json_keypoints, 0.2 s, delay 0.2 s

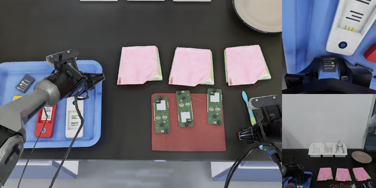R 232 -322 16, 28 5 -96, -16 99 0, 56. L 368 192 22, 33 11 -94, -30 95 0, 33. Camera 5 -2 854, 38 1 -93, 0 -100 -1
{"right": {"points": [198.1, -327.6, 131.4, 237.6, -359.2, 16.2, 225.5, -284.4, 16.5]}, "left": {"points": [327.7, 179.3, 134.2, 359.5, 217.1, 21.7, 375.5, 166.8, 21.7]}}

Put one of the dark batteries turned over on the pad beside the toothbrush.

{"right": {"points": [181.4, -322.1, 173.0, 243.6, -357.8, 69.6, 233.2, -282.5, 65.4]}, "left": {"points": [310.4, 182.1, 193.6, 360.7, 193.8, 84.8, 367.0, 175.1, 87.5]}}
